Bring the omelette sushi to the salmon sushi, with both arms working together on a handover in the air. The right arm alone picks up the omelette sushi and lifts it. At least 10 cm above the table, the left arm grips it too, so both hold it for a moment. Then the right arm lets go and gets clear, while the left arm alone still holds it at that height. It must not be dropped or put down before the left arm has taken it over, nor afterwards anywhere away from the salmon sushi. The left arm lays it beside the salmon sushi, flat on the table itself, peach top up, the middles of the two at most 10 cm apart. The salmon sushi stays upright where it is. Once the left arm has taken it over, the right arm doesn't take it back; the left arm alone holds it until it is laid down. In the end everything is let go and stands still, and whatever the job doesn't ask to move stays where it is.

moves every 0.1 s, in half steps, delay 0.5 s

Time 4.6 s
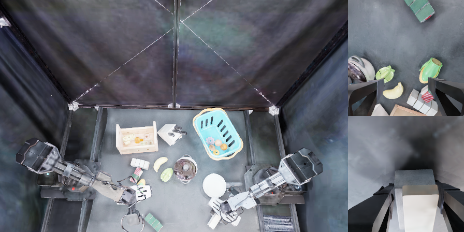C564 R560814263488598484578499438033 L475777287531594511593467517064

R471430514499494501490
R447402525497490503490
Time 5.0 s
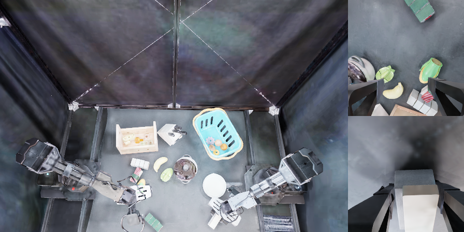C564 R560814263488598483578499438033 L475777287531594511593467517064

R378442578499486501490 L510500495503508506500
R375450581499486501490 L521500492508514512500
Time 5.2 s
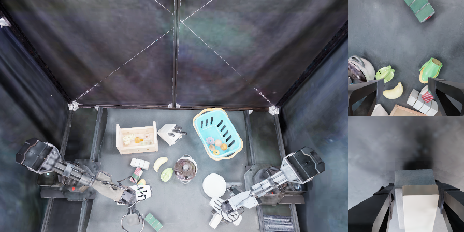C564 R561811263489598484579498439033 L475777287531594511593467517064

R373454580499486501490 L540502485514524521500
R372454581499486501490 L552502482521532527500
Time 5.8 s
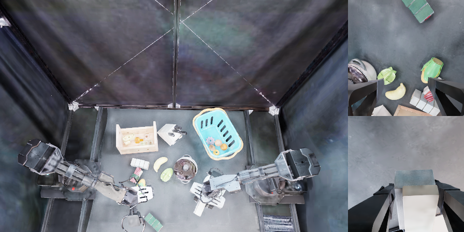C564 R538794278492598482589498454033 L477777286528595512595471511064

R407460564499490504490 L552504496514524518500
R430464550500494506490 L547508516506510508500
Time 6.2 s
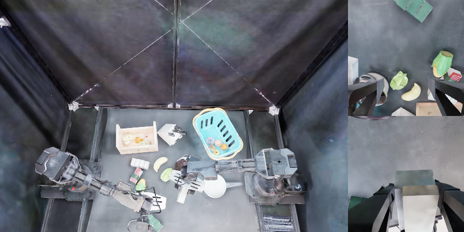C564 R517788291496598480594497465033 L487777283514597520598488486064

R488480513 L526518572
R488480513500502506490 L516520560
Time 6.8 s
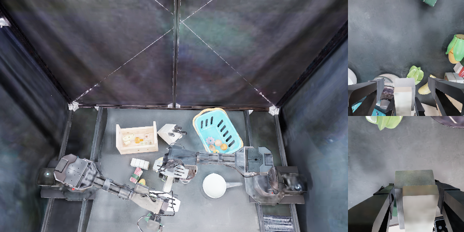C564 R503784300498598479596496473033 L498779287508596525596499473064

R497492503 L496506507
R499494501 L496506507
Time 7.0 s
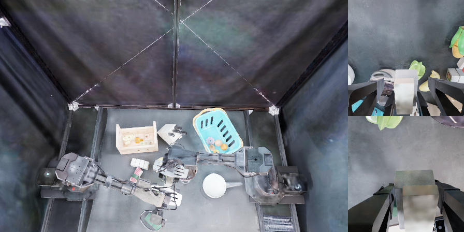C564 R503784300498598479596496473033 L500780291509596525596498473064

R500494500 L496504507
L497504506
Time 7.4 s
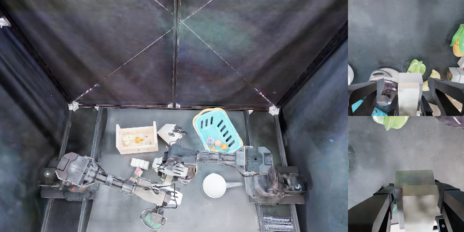C564 R501782302496598479596498472033 L500781292508596525596498473064

hold
hold
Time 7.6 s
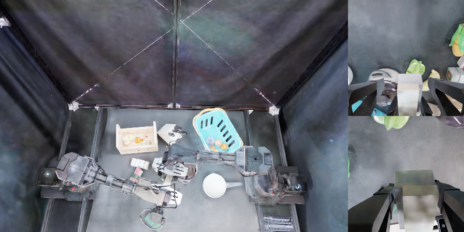C564 R501782302496598479596498472033 L500781292508596525596499473064

hold
hold
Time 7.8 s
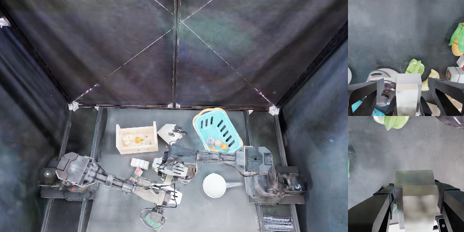C564 R501782302496598479596498472033 L499782293508596525596500473064

hold
hold
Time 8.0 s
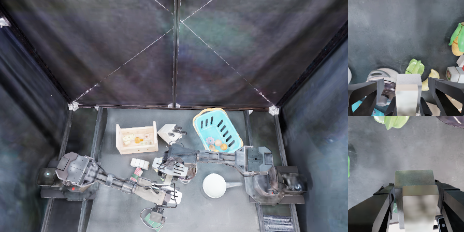C564 R501782302496598479596498472033 L499782293508596525596500473064

hold
L500498500500500500460
L500500500500500500460
L500498500500500500460
L503498497500502500468
L503498500500500500468
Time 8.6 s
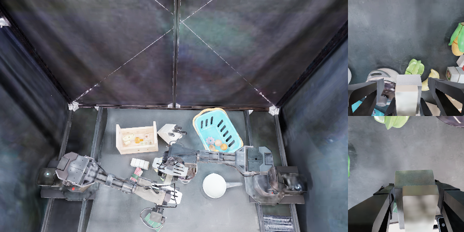C564 R501782302496598479596498472033 L499782293508596525596500473064

L503498497500502500468
L503498497
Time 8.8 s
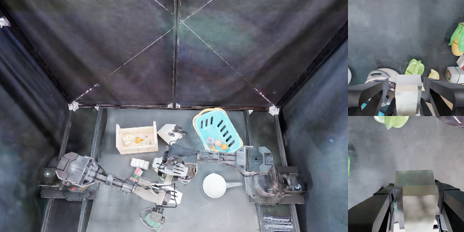C564 R502782302496598479596498473033 L499782293507596526596500473042

L504498498
L504498498
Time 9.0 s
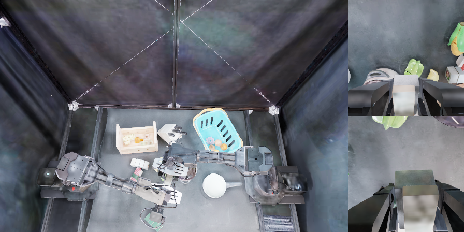C564 R502782302497598479596498473033 L499782293507596526596500473033

L504498498
L504498498
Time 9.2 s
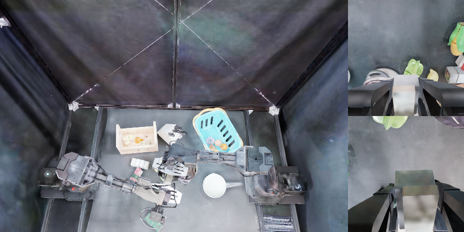C564 R502782302496598479596498473033 L499782293507596526596501473033

L504498498
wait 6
L504500498
hold
hold
L504500498
R500500500500500500531
R499500501500500500531 L503498500
R500500500500500500527
R503502500500500500508
R504502501
R506504500
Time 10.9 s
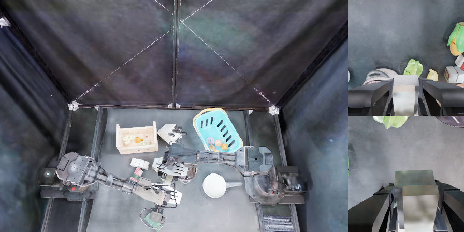C564 R502781302496598479596498473034 L499782293506596526596501473033

R506506500
R509502511
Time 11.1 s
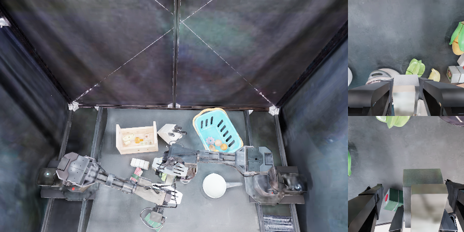C564 R501781302495598479596499472058 L500782293508596525596500472033

R509492519
R515474546
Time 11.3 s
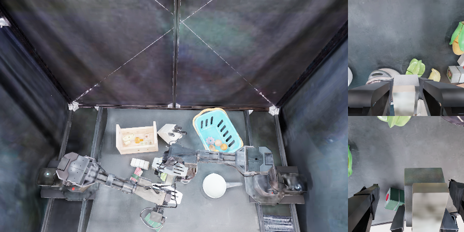C564 R501781302494598480596500472062 L500782293508596526596500472033

R522458568
R521444584
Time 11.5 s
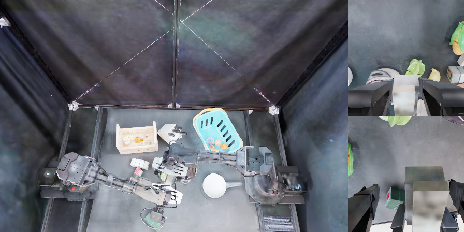C564 R501781302494598480596500472062 L500782293508596526596500472033

R518436590
R516446574
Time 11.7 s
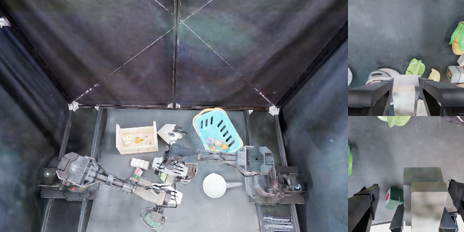C564 R501781302494598480596500472062 L500782293507596526596500472033

R513456557
R504474531
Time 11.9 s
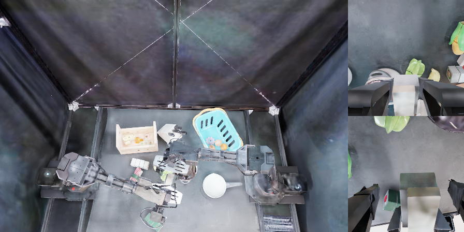C564 R503779306496598479596498472062 L500782293507596526596500472033

R499486513
R496492504
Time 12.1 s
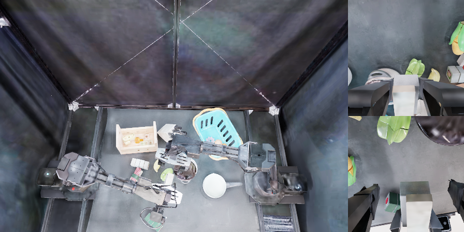C564 R505774313496598479596498472062 L500782293507596526596500472033

R494492503
R496494502
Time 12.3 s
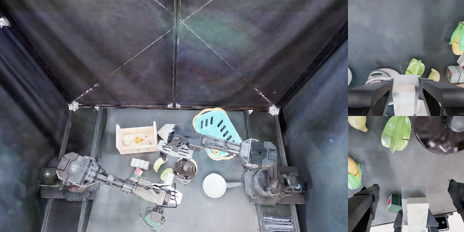C564 R507770319496598479596498472062 L500782293507596526596500472033

R496494502
R497496503
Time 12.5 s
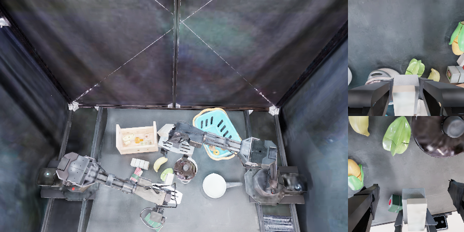C564 R508769322496598479596498471062 L500782293507596526596500472033

R497498503
hold
hold
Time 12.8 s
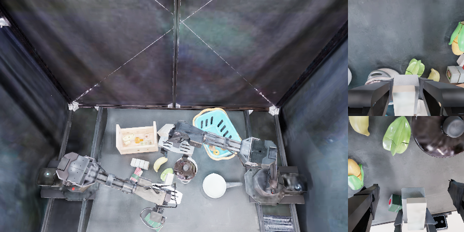C564 R508768322496598479596498472062 L500782293507596526596500472033

hold
hold
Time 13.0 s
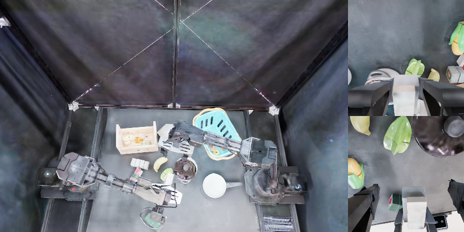C564 R507768322495598479596499472062 L500782293507596526596500472033

hold
L483502504
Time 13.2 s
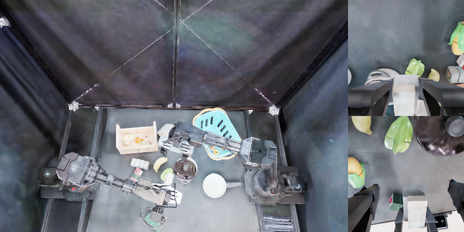C564 R507768322495598479596499472062 L500782293507596526596500472033

L468504509501502499490
L430508517500506497490
L399514522500512497490
L377518526499514499490
L367522527500516500490
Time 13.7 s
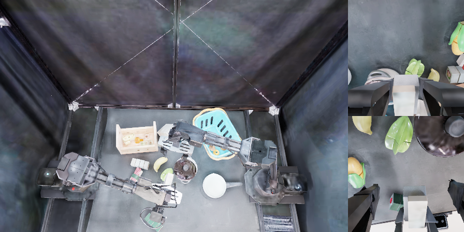C564 R507768322495598480596499472062 L499782293507596526596501472033

L363526529501516501490
L363530529501516501490
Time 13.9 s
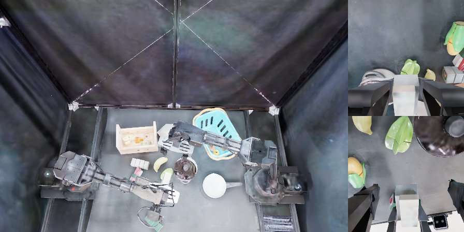C564 R507768322495598480596499472062 L495782295507596526596501472033

L361534531501516501490
L361538531500518503490
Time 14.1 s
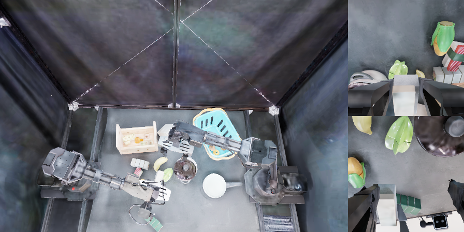C564 R507768322495598480596499472062 L485783297508596525595500469033

L381568527502518504490
L399596522502516504490
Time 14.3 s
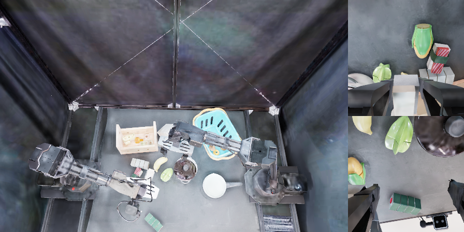C564 R507768322495598480596499472062 L474784299510596525594499466033

L437606513503512506490
L468604506503510506490
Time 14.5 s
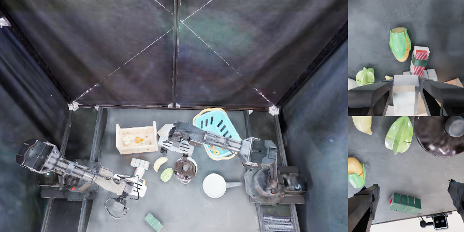C564 R507768322495598480596499472062 L461786302512596524593498463033

L486584503503506506490
L490568502503504506490
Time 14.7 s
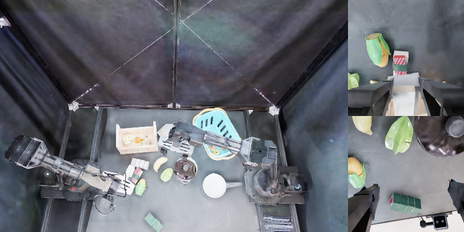C564 R507768322495598480596499472062 L449789305513596523591497459033

L493550502502502504490
L493542502503502506490
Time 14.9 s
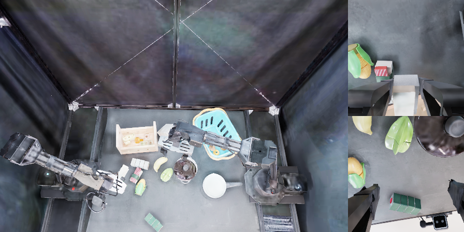C564 R507768322495598480596499472062 L442796307515596523589497455033

L493528502503502506490
L493520502502502507490
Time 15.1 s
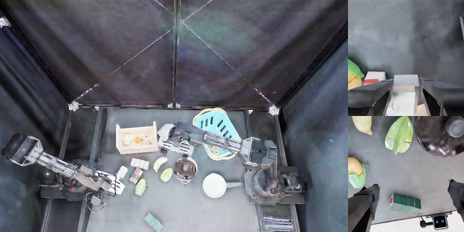C564 R507768322495598480596499472062 L440804307515596523588497453033

L490514502502502507490
L492512503502502507490
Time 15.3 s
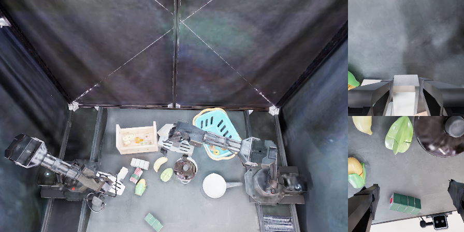C564 R507768322495598480596499472062 L440809307516596523588497453033

L490512502503502506490
L490512502503502506490
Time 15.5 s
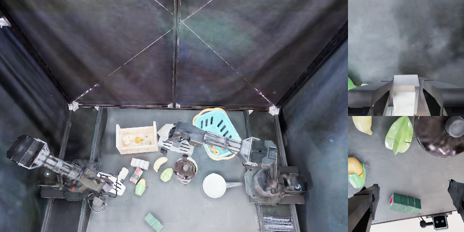C564 R507768322495598480596499472062 L440811307516596523588497453033

L493508502
L497504500
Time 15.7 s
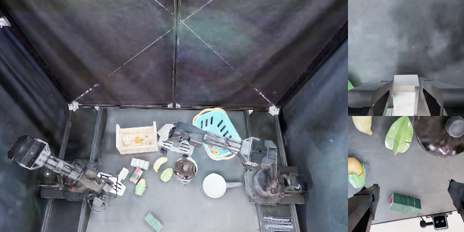C564 R507768322495598480596499472062 L440811307516596523588497453033

hold
hold
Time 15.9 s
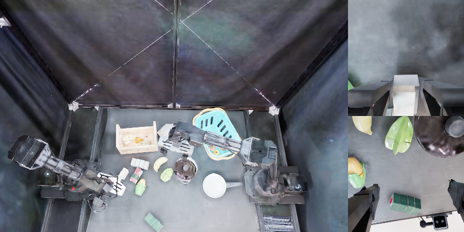C564 R507768322495598480596499472062 L440812307515596523588497453033

hold
hold
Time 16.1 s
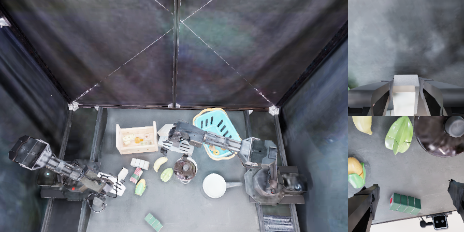C564 R507768322495598480596499472062 L439812307514596523588499453033

L500502500500500500532
L500500500500500500532
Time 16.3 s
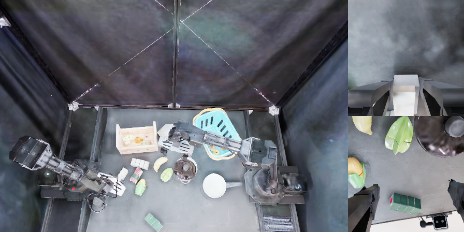C564 R507768322495598480596499472062 L439813307514596524588499452033

L500500500500500500527
L499500501500500500507
hold
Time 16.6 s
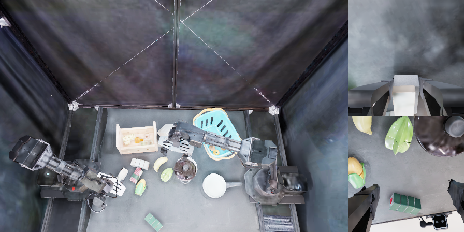C564 R507768322495598480596499472062 L439813307514596524588499452033

hold
hold
